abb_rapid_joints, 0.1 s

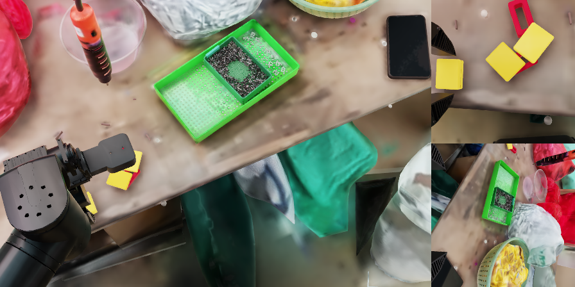R joints 36 -25 -77 -152 -27 71 71, 263 -438 234, 75 32 -58, 38 -93 -1, 94. L joints -74 33 -87 -94 -11 52 -79, 496 130 21, 0 0 -100, -99 16 0, 49. Camera 172 54 986, 28 -19 -94, -55 -84 0
T_ROB_R: MoveAbsJ [35.6,-24.8,-77.4,-151.8,-26.9,70.6,70.5], vmax, fine, tool0;
T_ROB_R: g_MoveTo 94.4;
T_ROB_L: MoveAbsJ [-73.7,32.5,-87.1,-93.9,-10.5,52.3,-79.2], vmax, fine, tool0;
T_ROB_L: g_MoveTo 49.0;

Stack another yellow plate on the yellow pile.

T_ROB_L: MoveAbsJ [-76.1,30.7,-88.9,-94.3,-12.1,52.5,-81.4], vmax, fine, tool0;
T_ROB_L: g_MoveTo 49.4;
